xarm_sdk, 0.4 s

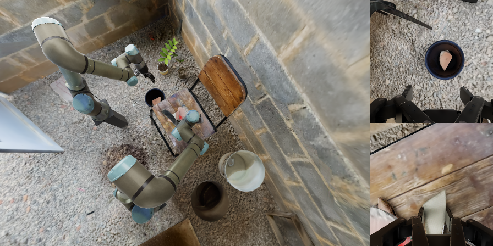R 517 -73 450, -5 5 -100, -44 -90 -3, 41. L 464 426 414, 6 -28 -96, -32 90 -29, 87. Camera 387 -241 1620, 10 16 -98, 84 -54 -1
right.set_servo_cartesian([517.0, -72.8, 449.7, -178.5, 3.7, -26.3])
right.set_gripper_position(402)
left.set_servo_cartesian([464.4, 425.6, 413.8, -163.4, -2.3, -161.0])
left.set_gripper_position(843)

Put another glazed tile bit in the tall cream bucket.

right.set_servo_cartesian([516.6, -73.0, 476.2, -178.5, 3.7, -26.3])
right.set_gripper_position(16)
left.set_servo_cartesian([464.1, 425.5, 414.0, -163.5, -2.4, -161.0])
left.set_gripper_position(850)
